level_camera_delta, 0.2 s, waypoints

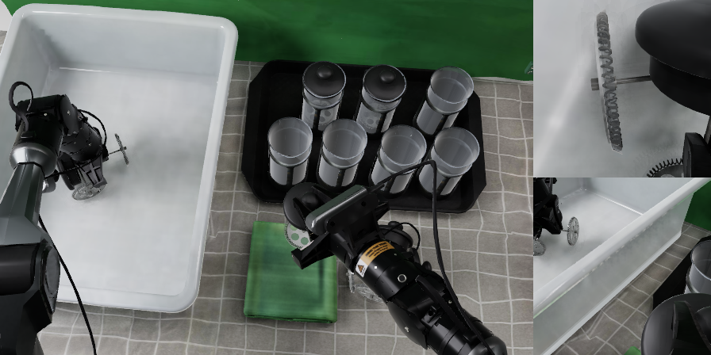R 60 783 324, -53 40 75, 82 2 57, 26. L -291 958 480, 8 98 21, -41 -16 90, 4. Camera 1014, 0 91 42, 100 0 0

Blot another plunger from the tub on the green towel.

R553430552499518500475 L500437498502500501496
